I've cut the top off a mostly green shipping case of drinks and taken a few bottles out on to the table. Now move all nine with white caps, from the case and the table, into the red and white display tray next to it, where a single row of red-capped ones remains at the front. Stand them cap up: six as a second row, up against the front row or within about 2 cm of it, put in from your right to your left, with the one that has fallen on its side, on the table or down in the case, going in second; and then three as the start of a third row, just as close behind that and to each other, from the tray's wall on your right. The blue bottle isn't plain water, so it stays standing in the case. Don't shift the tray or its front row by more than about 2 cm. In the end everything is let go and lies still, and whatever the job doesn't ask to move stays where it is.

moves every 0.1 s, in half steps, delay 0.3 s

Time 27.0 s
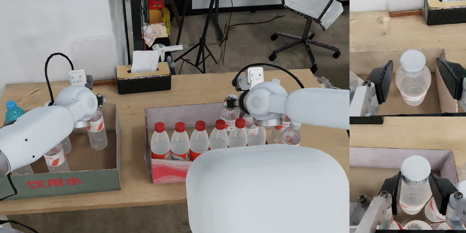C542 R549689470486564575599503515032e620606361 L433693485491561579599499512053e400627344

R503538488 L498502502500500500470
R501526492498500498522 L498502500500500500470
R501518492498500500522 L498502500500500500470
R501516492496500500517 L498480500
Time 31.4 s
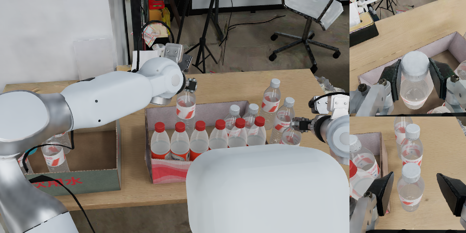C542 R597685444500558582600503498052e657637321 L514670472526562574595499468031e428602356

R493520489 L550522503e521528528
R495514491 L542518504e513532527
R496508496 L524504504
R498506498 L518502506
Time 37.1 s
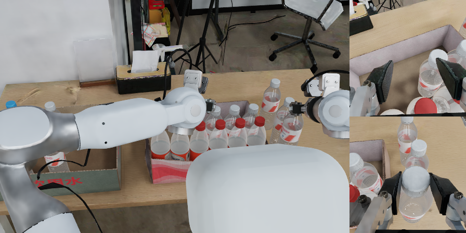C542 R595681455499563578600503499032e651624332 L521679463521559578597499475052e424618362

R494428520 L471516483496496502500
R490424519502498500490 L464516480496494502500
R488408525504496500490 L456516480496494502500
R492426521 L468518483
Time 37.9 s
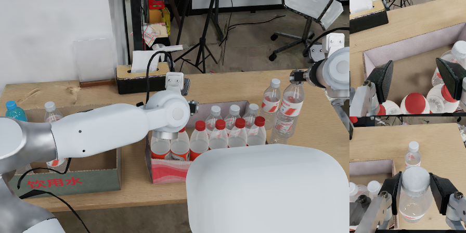C542 R591658461496564577600504502032e646614335 L507677459514559579599499483052e415619356

R480436522506498501490e472458503 L469520485496496502500
R475434528506498501490 L460522482496494502500
R467424533506496501490 L452522481496494502500
R478446520 L469522485
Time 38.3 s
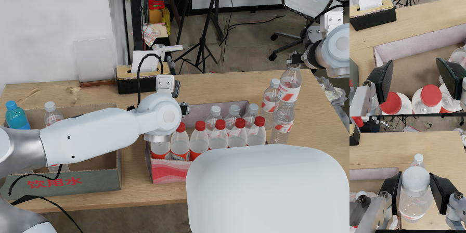C542 R587646465494563578600503505032e641607338 L500678457511559580599499487052e410621353

R472458523508498501490 L459520484496496502500
R457462530508498501490e462466516 L442522478496492502500
R438462536510496501490e454462524 L426524477496488502500e461530468
R436468534510496499490 L428524475496490502500e461534466
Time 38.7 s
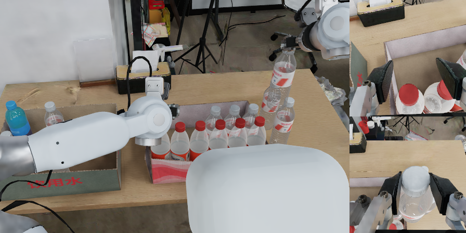C542 R582637470493561579600503507032e634601341 L493678456509559580600498490052e405623349

R438484534510498499490 L432526475494492501500
R433496532510498499490 L430524475494490501500
R429506525510496501490 L430522475496490502500
R430510521510496501490 L430522475496490502500
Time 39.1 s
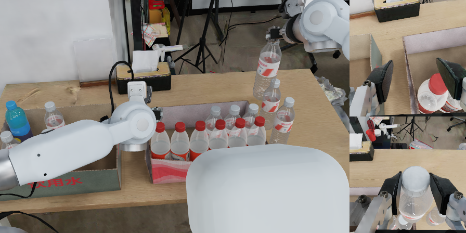C542 R571633476491557582600503509032e628597344 L479679453503559581600498498052e399626343

R432518518508496501490 L430524475496490502500e468532461
R428524513506494501490 L430524475496490502500e470536459
R433528510504494500490e478518538 L432526475496490500500
R433530506504496500490e480522538 L432524475496490500500
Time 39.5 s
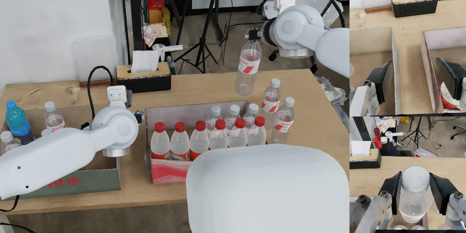C542 R558636481489552585599503511032e622596351 L465679450496559580600499506052e393629335

R435534504504496500490 L432524475494492501500
R434538500504494500490 L430526475494492501500
R438540496 L432522477496490500500
R440540494502496500490 L434522476496490500500
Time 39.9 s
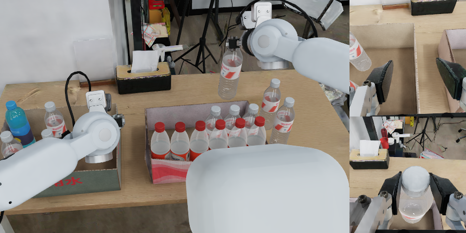C542 R546643483487550586599503514032e617598358 L451680447490559580599498513052e388634327

R442542492500494500490e485528535 L434522476496490502500
R447544491e487534535 L432522475496490502500
R449548487498496500490 L436522476496490500500e486528460
R451552483 L436520476496490500500e488528461
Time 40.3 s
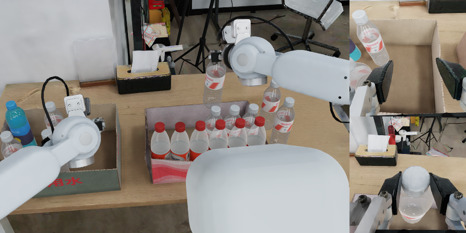C542 R533653482484549586598502517032e611600364 L434681444483559579598498522052e384638317

R456548480496498500490 L446522477494494499500
R462552476494498499490 L452522479
R470552475494500499490e494532524 L463518484
R476552474492500499490e498536524 L469516487
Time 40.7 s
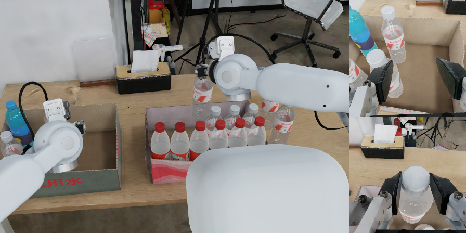C542 R524665479483552584598503519032e608605369 L421682441478560577596499528052e382642309

R480550474492498501490 L477516488
R488540479494500499490 L481516488
R493518489 L493516491
R495512493 L495516491
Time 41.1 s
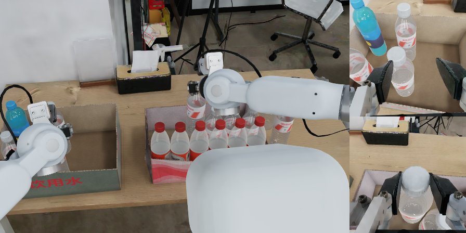C542 R520675474483556581598503519032e606609373 L415683439478560577596499529052e381644304

R497516494500500502490e507520507 L495516491
R498512496e507520507 L497516492
R500508498 L497516494
R500504498 L497516492
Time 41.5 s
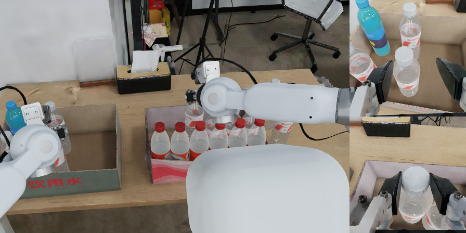C542 R519682471483559579598503519032e605612375 L411683438478560577596498529052e380644302

L497516492
R500502500500500500490 L497516492
R502502502 L495516491
R502506502 L499516494
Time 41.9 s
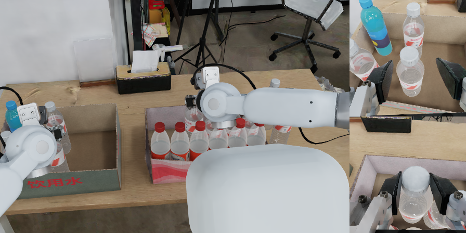C542 R518685470483559579598503519032e606614375 L410683438478560577596498529052e380645301

R500506502 L503516494
R500506502 L507516495
R498506502 L507516495
L507516495
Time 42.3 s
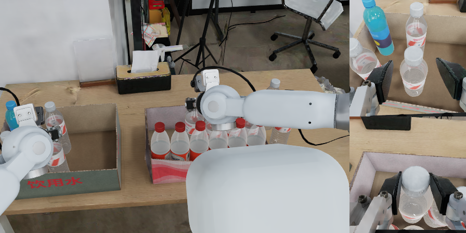C542 R519687470483560578598503519032e606615376 L408683437478560577596498529052e380645299

R496494502 L507516495
R496490502 L506514497
R496490502 L506510497
R498492502 L504506498
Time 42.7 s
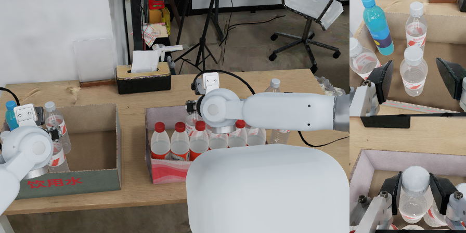C542 R519689470484560578598503518032e606616376 L408683437478560577596499529052e380645299

R498492502 L504504498
R498492502 L504504498
R498492502 L504504498
R498492502 L502504498
R498494502 L504504498
R500496502 L502504500
hold
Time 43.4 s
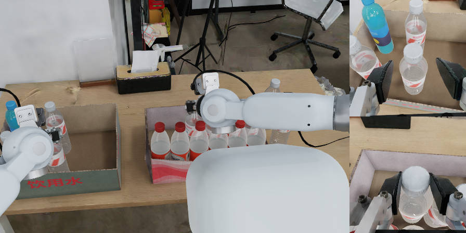C542 R519689470483560579598503519032e606616376 L409684437478561576596499529052e380645299

hold
hold
hold
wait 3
R506510497 L497512512
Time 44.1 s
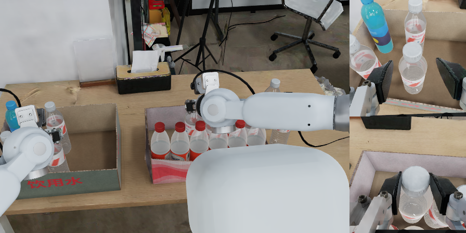C542 R518688470483559579598503519032e606616376 L409684437478561576596499528052e380645300

R513522491 L492522525
R515532487 L486536537
R511536489 L484542545
R507530493 L486540539
R505528494 L489532531
R504520496496500498522 L494516518500498500460
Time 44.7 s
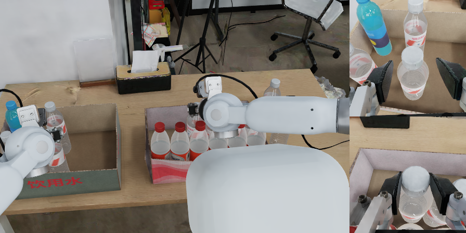C542 R520691469483559579598503519032e607617376 L407689443478561577596499528052e380645303

R504514498498500498522 L497506508500498500460
R504508498498500500519 L498500502500500500460
R503514494496500498507 L498500500500500500469
R509494487 L498500500500500500469
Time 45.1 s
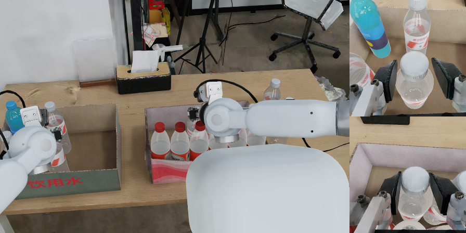C542 R521693469483558579598503519047e608618376 L406694448478561576596499529032e381644308

R518474482e521496488 L500500500500500500469
R538460482498504500500e540498478 L504478500
R556464481498506500500 L508456503
R558480485 L521434510
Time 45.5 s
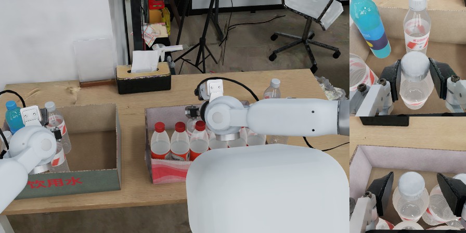C542 R522691468483559579598503519053e609617375 L406694448478561576596499529032e381644308

R551492489498504498500 L530414519506500501490
R547500490 L538408522508502501490
R547506492496504498500 L542414522506504501490
R549508495e534518483 L546420521506506501490
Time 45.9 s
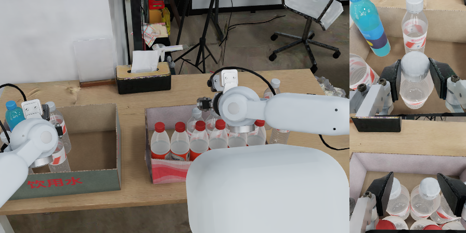C542 R531683466485558580599504516053e617616370 L408689448478563574596499529032e382642310

R549510493496504498500e534520483 L548420523506508501490
R533514491 L531442517504506500490
R531518493 L531442517506506501490
R539518494496502498500 L540438518504508500490
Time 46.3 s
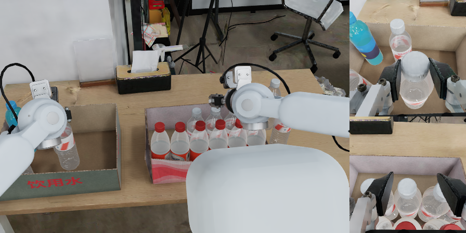C542 R540680466487558581599504513053e623617366 L417677451481563575597499525032e383639316

R551518495496504500500 L554426521504512500490e516460524
R531518493 L532444517506506501490e511464513
R539520496496502498500 L531448515506506501490
R551520495496504498500 L543448516504508500490
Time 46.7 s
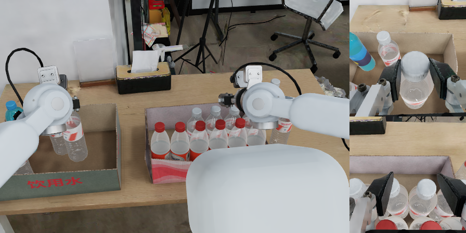C542 R547680467489558581599504511053e628619363 L425669453486563576598499519032e385635320

R547520496496504498500e526524484 L543448516504508500490
R547520496496504498500e528528483 L545448516504508500490
R559526496496504500500 L550450519504508500490
R573528495496506500500 L564450522506510501490e524458524
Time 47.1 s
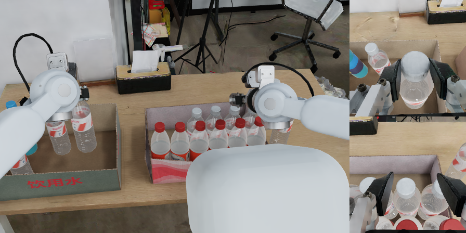C542 R556680467491558581600504508053e633621359 L433662456490563577599499514032e388629324

R573530495494506499500 L566454522506510501490e526456523
R569528497494504499500 L564462520506510501490
R572524499496506500500 L564468520506510501490
R572524499496506498500e529530469 L568476521506510501490
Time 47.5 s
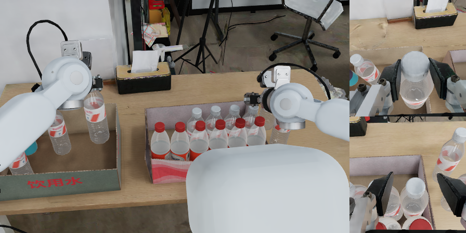C542 R569682468494558581600504505053e640627353 L446656459496562578600499506032e392623329

R569526497496506498500e527532470 L570478523506510499490
R557526495496504502500 L570484521506510499490
R549526495496504502500 L568484521508510501490e528472525
R541522496 L571488519506510501490e530472523
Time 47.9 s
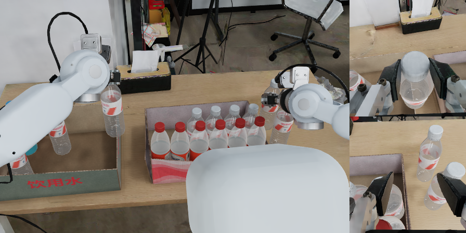C542 R582683469497558582600503502053e645630348 L457654462500561579600499500032e396619334

R533524495 L569488519506510501490
R527522495 L567492518506510499490
R523520494 L569500519506510499490
R517518494 L567504517506510501490
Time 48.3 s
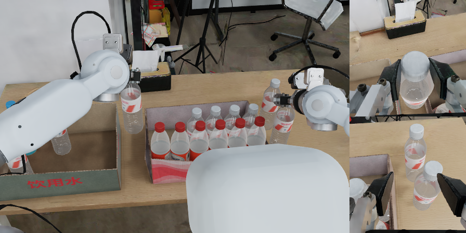C542 R590684469498558582600504499053e648633343 L471655465506560580600499493032e401616340

R515516493 L567508515504510500490e530490527
R515516495 L561518512502510498490e528492525
R515516495 L555526511502508500490
R515516493 L547536511
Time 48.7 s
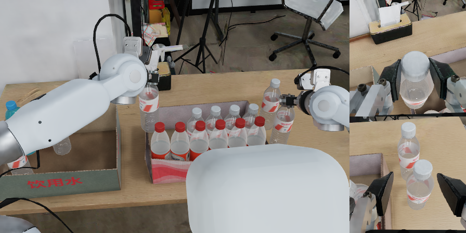C542 R595685469498558582600504499053e650635341 L485658468512558580599499485032e406616346

R513516493 L545542508500502500490
R509516495 L538546504
R503516494e498488500 L532544505498502500490
R499516494e496486502 L524538504
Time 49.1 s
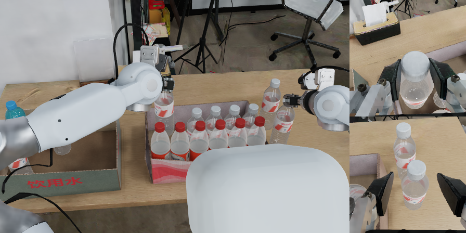C542 R597685469498558582600504499053e651635340 L496666469516559579598499481032e411616352

R498512496 L520530506
R496512496 L514522505502500500490
R497516494 L510518503
R497516494 L508510503
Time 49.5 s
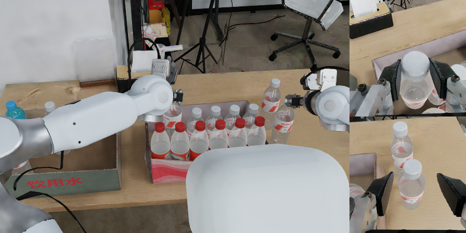C542 R599685469499558581600504499053e651634339 L501677469517561578598498480032e415619356

R497516494 L506506505502500500490
R495516493 L506504505
R495516493 L504500504
R497516494e496486502 L501498506
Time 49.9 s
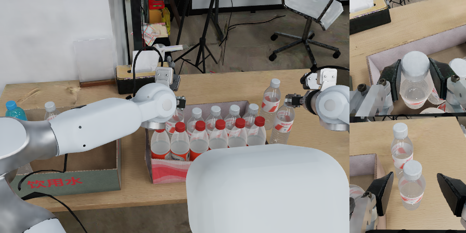C542 R599685469499558582600504499053e651634339 L503683469517561577598499479032e416621358

R497516494e496484502 L501498506
R497514494 L502500504
R494512495 L504498504
R495516493 L504494504
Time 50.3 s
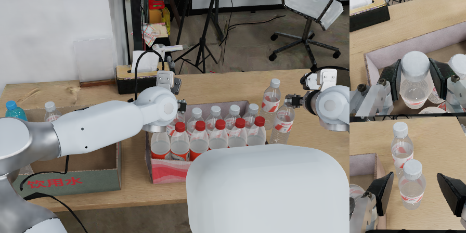C542 R599685469499558581600504499053e651633339 L503686469517562577598499479032e417622359

R495516493 L504488504
R497516494 L504484504
R497516494 L504484504
R497516494 L502486504
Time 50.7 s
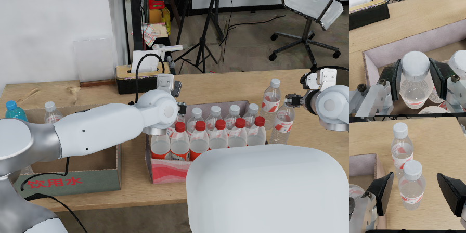C542 R599685469499558582600504499053e650632339 L503688469517562577598499479032e417623359

R496512496 L502488504
R496508496 L500492502
R496506498 L500494502
R496506498 L500494502
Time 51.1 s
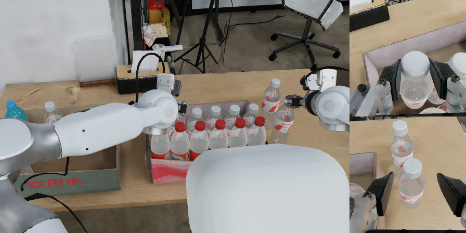C542 R599686469499559581600504499053e650632339 L504687469517561577598499479032e417622359

R498504498 L500494502
R500504498 L500494502
R500504498 L500496502
R500504498
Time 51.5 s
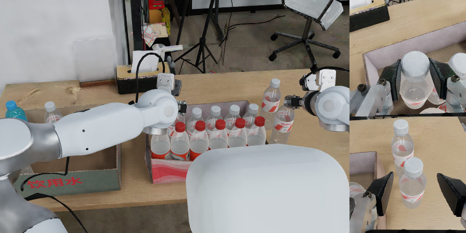C542 R598686469499559581600504499053e650632339 L504687469517561577598499479032e417622359

R500504498
R500504498
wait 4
L502512496
L507522491
L507534487
L505538488
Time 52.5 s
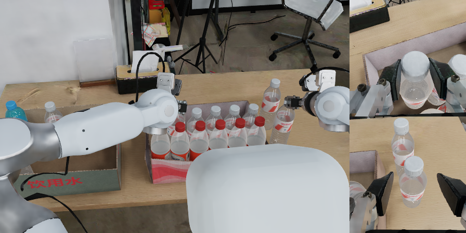C542 R598686468498559581600504499053e650632339 L504686470517560578598499479032e417623359

L503532492
L503526494
L502518496498500502522
L500514496498500502522
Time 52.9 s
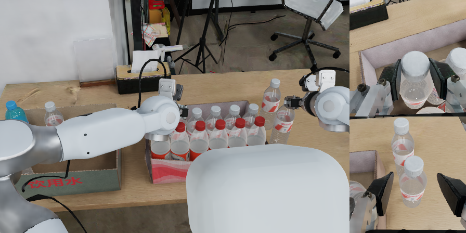C542 R598687468498559581600504499053e650632339 L505690469517560578598499480032e417624360

L500510496498500500519
L499516494496500502506
L491496485
L484476478
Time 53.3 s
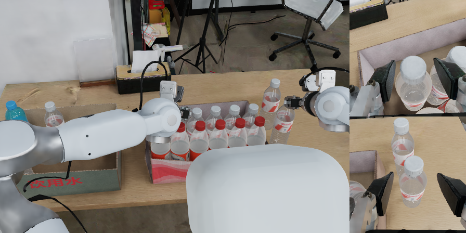C542 R598687468498559581600504499053e650632339 L505691469517559579598499480049e417624360

L462462478498494500500e468498473
L442464478498490500500e461504468
L433480482496490500500
L431488487496490500500
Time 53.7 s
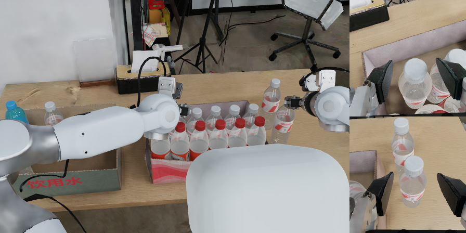C542 R598687468498559581600504499053e650632339 L503686467516560579598499481052e415623358

L427498489496490502500
L425504491496490502500
L424514493496490502500e466520473
L422520492496490502500e466526473
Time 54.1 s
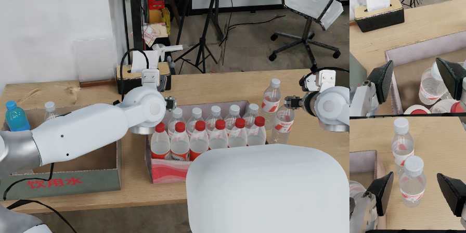C542 R598687468498559581600504499053e650632339 L491678466511559580599499488052e408623352

L426524493494490499500
L426524495494490499500
L424524497496488502500
L422526496496488502500
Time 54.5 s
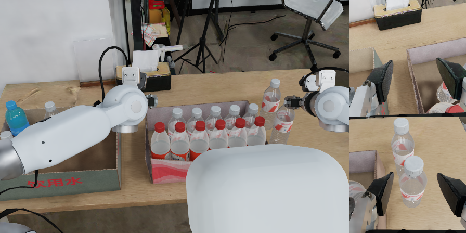C542 R598687468498559581600504499053e650632339 L474677466504559580600499496052e401625345

L424526497496490502500
L424524497496490500500
L424526497496490500500
L424526497496490502500
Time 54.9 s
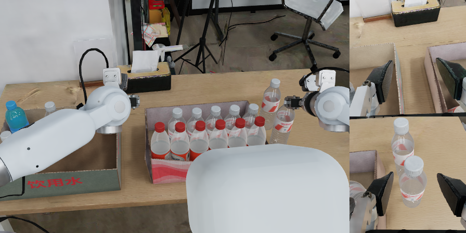C542 R598687468498559581600504499053e650632339 L462678467499559581600499502052e397627341

L424528497494490501500
L426528495494490499500
L424526497496490500500e482522478
L426528495496490500500e484522478
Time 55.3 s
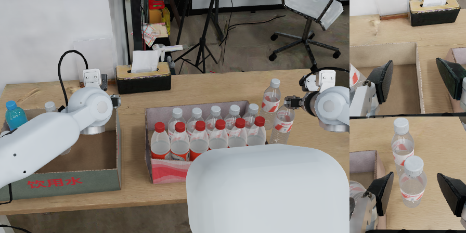C542 R598687468498559581600504499053e650632339 L445679468492559580599499510052e393630335

L428530495494490499500
L428528495494490499500
L426526495496490500500
L428528495496490500500
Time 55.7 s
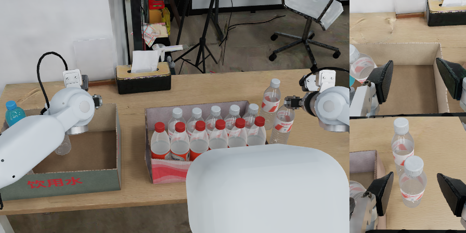C542 R598687468498559581600504499053e650632339 L432680469487559580599499517052e391632332

L438528494494492501500
L448526493494494501500
L473524493
L477524492
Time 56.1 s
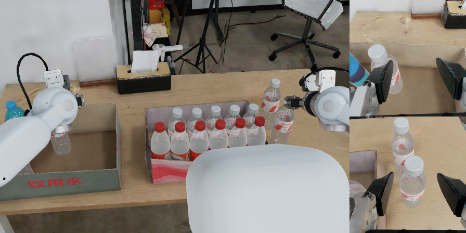C542 R598687468498559581600504499053e650632339 L416681469481559578597499524052e389634329

L476524494
L479524492
L485522492
L485522492
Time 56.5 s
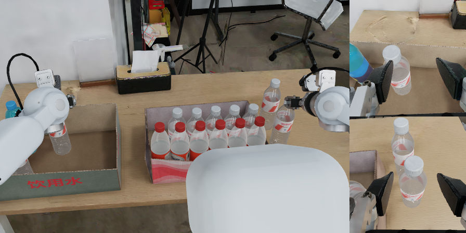C542 R598687468498559581600504499053e650632339 L412681470480559578597499525052e388634327

L487522493e501488494
L489522491e501484494
L491518493
L490516495
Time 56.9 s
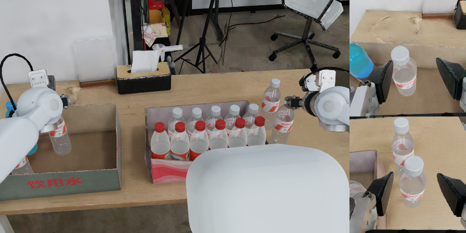C542 R598687468498559581600504499053e650632339 L407682470480559578597499526052e388634326

L489520493
L487520493
L485520492
L491520493
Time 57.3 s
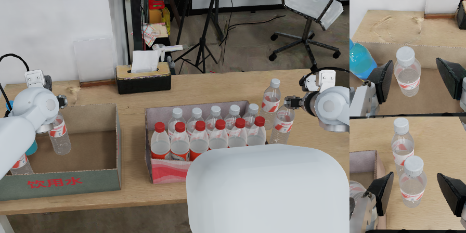C542 R598687468498559581600504499053e650632339 L406682470480559578597499526052e388632325

L497520492e500492498
L501520492e502490498
L503520492
L505518494
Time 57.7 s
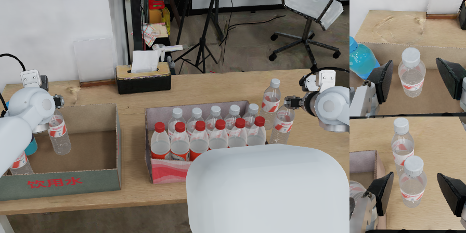C542 R598687468498559581600504499053e650632339 L403682470480559578597499526052e387632325

L505520494
L505520494
L505520492
L505520492
